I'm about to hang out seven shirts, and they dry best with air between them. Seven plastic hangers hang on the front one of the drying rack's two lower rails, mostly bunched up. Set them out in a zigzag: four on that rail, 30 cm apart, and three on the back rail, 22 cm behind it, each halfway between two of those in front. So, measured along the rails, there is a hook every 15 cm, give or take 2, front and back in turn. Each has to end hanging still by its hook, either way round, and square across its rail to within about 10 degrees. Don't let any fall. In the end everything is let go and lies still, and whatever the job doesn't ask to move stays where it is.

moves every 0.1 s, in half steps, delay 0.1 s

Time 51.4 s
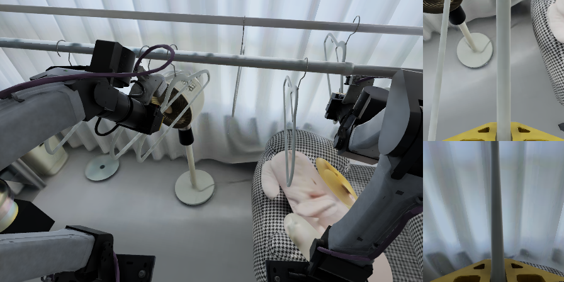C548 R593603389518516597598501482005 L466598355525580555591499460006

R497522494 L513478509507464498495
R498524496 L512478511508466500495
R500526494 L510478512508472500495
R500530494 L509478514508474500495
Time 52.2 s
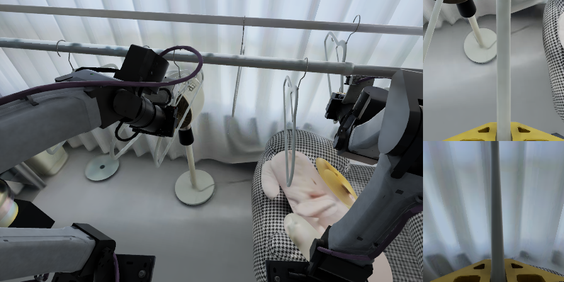C548 R593602389518515597598501482005 L471598353515580559597500475006

R497534494492498500496 L505482515506486500495
R497534494492498500496 L501480517507488501495
R497534494493498502496 L499478516507490501495
R497532494493498502496 L499478516507492501495
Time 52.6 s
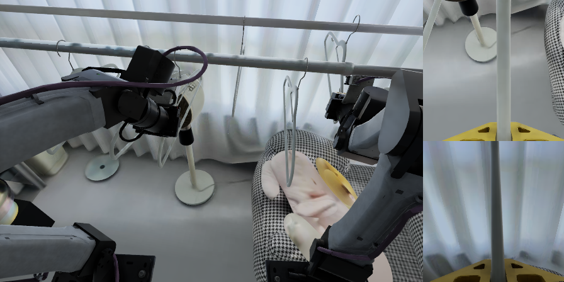C548 R593602389518515597598501482005 L472599353513580559598500479006

R497534494493498502496 L500480514507492501495
R497534494493500502496 L500480514507494501495
R498534493492500500496 L500480514507494501495
R498534493492500500496 L500480514507494501495
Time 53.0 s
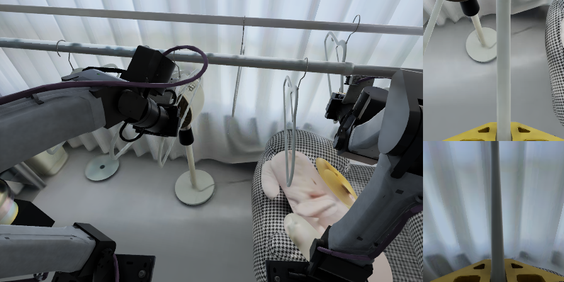C548 R593602389518515597598501482005 L472598353512580559598500479006

R498534493492498500496 L500480514507494501495
R497534494493498502496 L500480514507494501495
R496534493493498502496 L500480514507494501495
R496534493492498500496 L500480514507494501495
R498534493492500500496 L500482514506494500495
R498534493492500500496 L499490510
R497534492492498500496 L499494507
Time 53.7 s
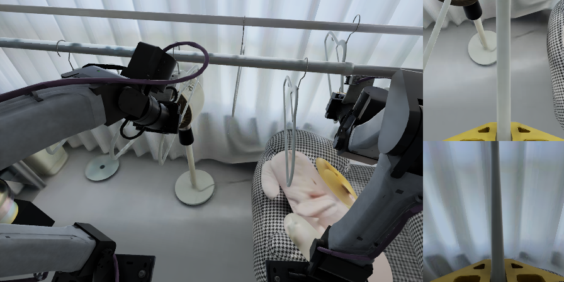C548 R593602389518515597598501482005 L472597354511579561598501481006

R497534492492498500496 L500494506
R496534493493498502496 L500494506
R496534493493498502496 L500494506
R497534494493498502496 L500494506
R498536493490500502496 L500494506
R498536493490500502496 L500494506
